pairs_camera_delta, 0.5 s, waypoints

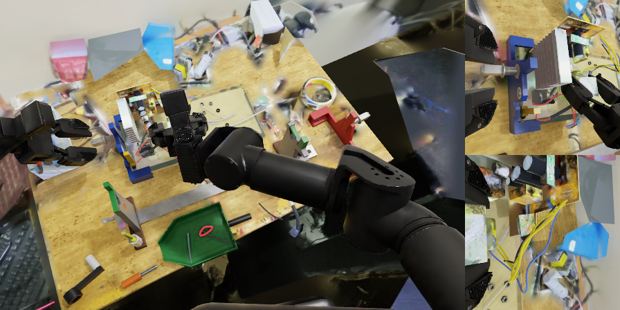R -150 -90 879, -29 -40 87, 94 -27 18, 66. L -339 -30 797, 48 -1 88, 35 92 -18, 32. Camera 823, 0 -41 -91

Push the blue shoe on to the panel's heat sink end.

R: position x=+2 y=+3 z=+9 rotation rx=+0.1 ry=+0.4 rz=-0.1 grip=-42 | L: position x=+0 y=-1 z=-1 rotation rx=+0.0 ry=+0.0 rz=+0.2 grip=-1
